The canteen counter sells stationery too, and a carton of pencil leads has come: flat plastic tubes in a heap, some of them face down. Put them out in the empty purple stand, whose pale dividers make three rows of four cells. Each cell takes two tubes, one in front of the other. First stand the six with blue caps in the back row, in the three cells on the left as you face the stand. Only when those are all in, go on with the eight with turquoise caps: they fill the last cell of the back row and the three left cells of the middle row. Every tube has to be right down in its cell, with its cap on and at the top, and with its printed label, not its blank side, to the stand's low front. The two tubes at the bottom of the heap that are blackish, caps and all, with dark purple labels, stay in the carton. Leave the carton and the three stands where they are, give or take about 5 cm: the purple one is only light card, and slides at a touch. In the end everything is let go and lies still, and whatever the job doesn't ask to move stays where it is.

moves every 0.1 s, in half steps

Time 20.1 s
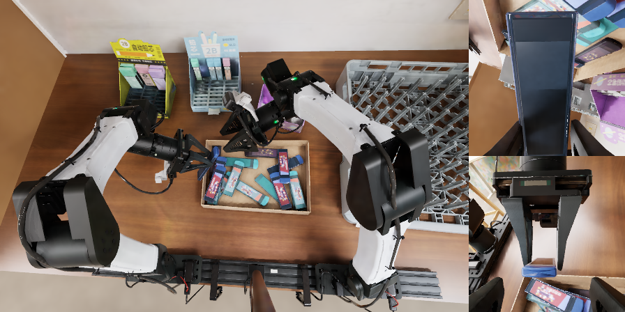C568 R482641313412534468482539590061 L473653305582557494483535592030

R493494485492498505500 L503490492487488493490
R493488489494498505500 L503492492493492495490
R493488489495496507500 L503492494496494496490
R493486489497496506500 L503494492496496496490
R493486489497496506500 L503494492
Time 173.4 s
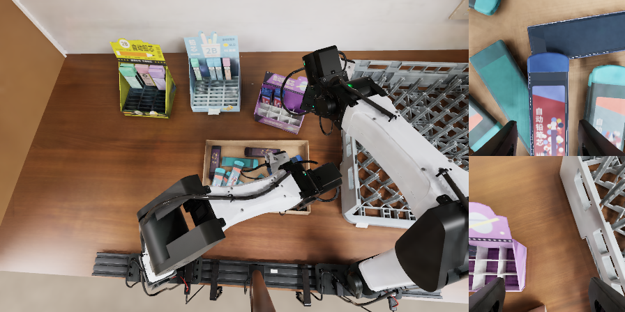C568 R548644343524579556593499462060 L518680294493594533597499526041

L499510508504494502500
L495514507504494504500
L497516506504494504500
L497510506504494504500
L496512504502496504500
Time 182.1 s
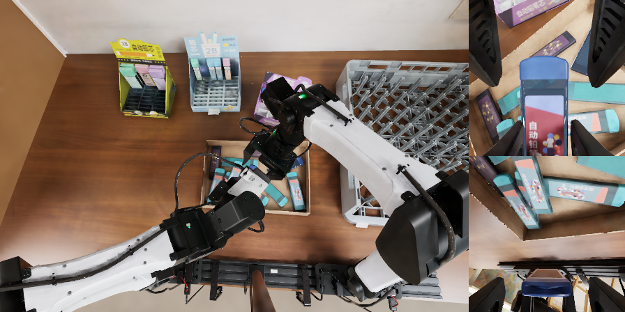C568 R500652297451584478576529442060 L495654292528566570576528442030

R502506502
R502504502
R502504500
hold
hold
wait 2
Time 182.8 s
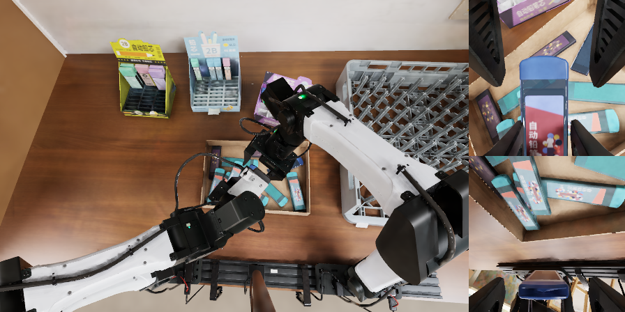C568 R501652297452585478576528442060 L495654292528566570576528442030

R500502502500498500462
R500502500500498500462
R498502500500500500482
R500502500500500500492
R500502500500500500492
R500502500500500500492
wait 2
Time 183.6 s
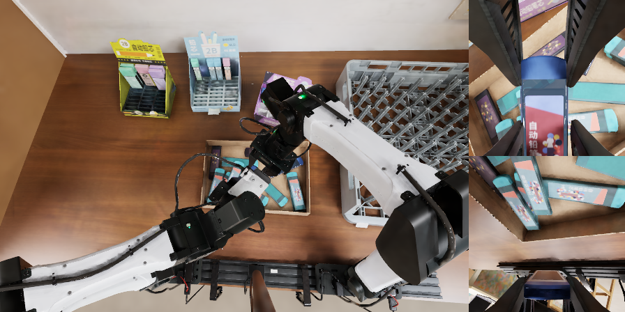C568 R501652297451584478576529442030 L495654292529566570576528442030

L498498502500500500525
L498498502500500500525
L500498502500500500515
L500500500
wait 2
R507498511 L498494496500498500500
R516498523 L493488493502496498500
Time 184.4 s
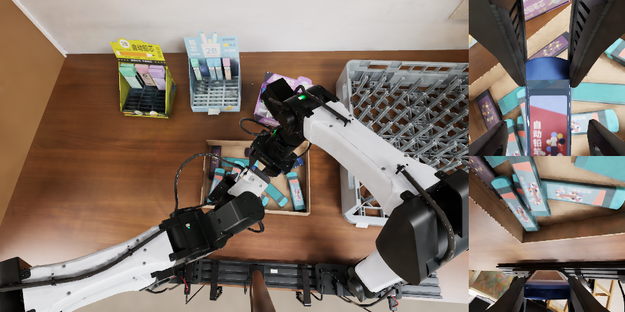C568 R501653298452585478576528442030 L495654292528565570576529442054

R524492538502498498490 L489476491502496496500
R529486552506498495490 L491464489501496494500
R523470558525496490490 L492478497492504501490
R521460554537494483490 L498488504483510508490
R523458550542496474490 L499500514475516512495
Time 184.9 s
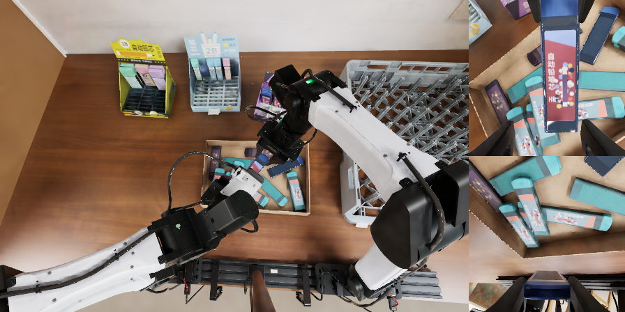C568 R507651306458589484578527443030 L490652291525570567576529442044

R527456550543498468490 L502508518473520512500
R528454548545498466490 L500518520471524515500
R529446550547498468490 L502522520469526515500
R531442549547500468490 L502522522469526513500
R533436549549498465490 L504520524471526513500
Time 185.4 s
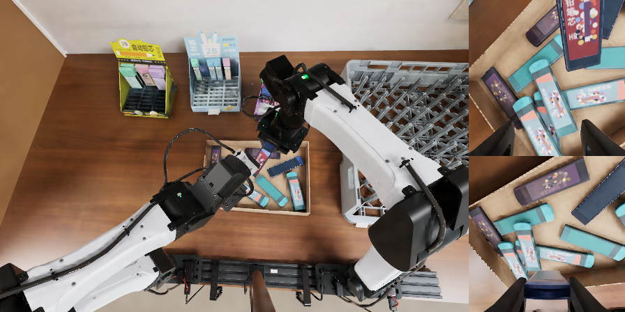C568 R511649314478598503584520450030 L486658297519584551568526432044

R531432551551498465490 L504518524471526511500
R533428551553498467490 L504516526471526511500
R533424553553498467490 L505516528471526511500
R533420555553498467490 L505516532473526511500
R531418555555498467490 L503516532473524509500
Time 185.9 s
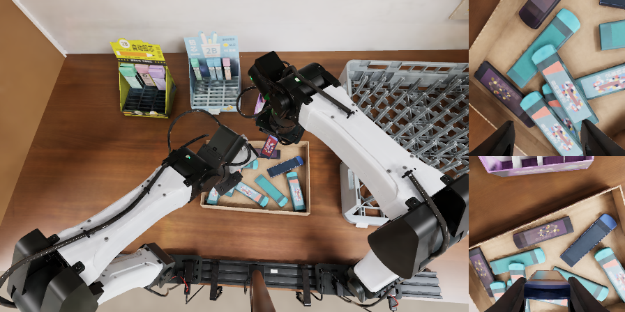C568 R516644322499596527589513456030 L483663303512594532558520421044

R533418555555498467490 L501518532473524509500
R535416551555500465490 L499518534473524509500
R538418547553500463490 L499518534473522509500
R533434529538500472490 L504510524482518504500
R534448525532500473490 L506510524482516504500
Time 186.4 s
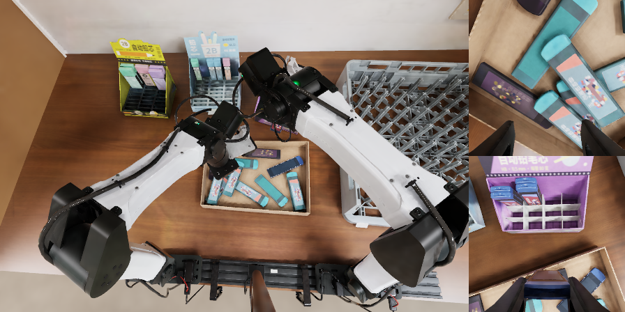C568 R519636332515584551592508461030 L480668309505599515548511413044

R532456523528500475490 L504508524480516504500
R528460522526500478490 L502512526482512504500
R526466516519500484490 L502510520486510501500
R521470512513500489490 L503506514488510501500
R521472512511500493490 L505506516488508499500
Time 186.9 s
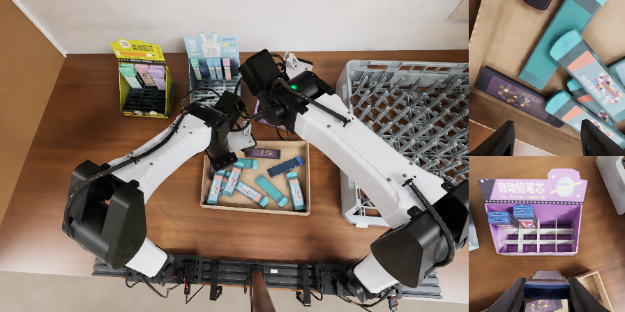C568 R522635336521578559593503462030 L479670313500600507543506410044

R519476514510500495490 L505508516488508499500
R519480514508500495490 L503508514488506499500
R521484514506502495490 L503508512488506499500
R519484510506502495490 L505504510490504499500
R515486507506502495490 L507504507492502497500
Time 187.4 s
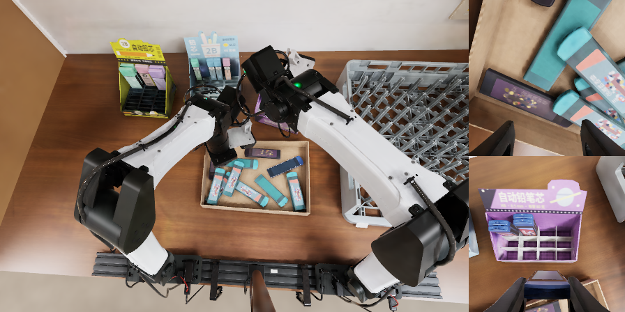C568 R523634339521577560593504463030 L478671315498600502540503408044

R511486505 L506502503494502497500
R512486503 L506500503496502496500
R512486503 L506502501496500496500
R512486503 L506502501496500496500
R510488503 L506502501496500496500
